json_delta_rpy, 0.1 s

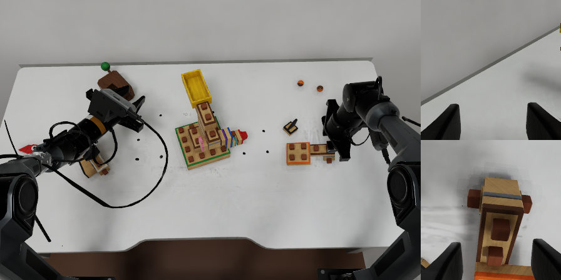R 359 -313 87, 0 -4 -100, -100 -1 0, 45. L 471 202 163, 80 -51 -31, -57 -81 -14, 45. Camera -1 4 850, 44 0 -90, -2 -100 -1

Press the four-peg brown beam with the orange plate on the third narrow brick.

{"right": {"position": {"x": -0.3, "y": 1.5, "z": 1.1}, "rotation": {"roll": 0.2, "pitch": -0.2, "yaw": 3.4}}}
